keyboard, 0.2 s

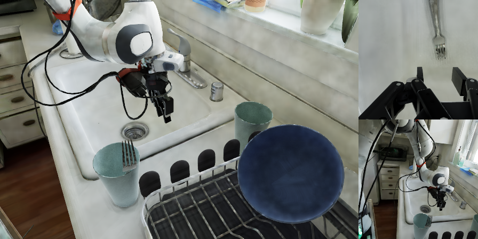R -50 499 610, 14 99 -9, -51 15 85, 45. Camera 486, 0 64 77, 100 0 0

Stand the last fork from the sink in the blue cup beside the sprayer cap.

> d2 f35 w9 i1 q3 j3 x1
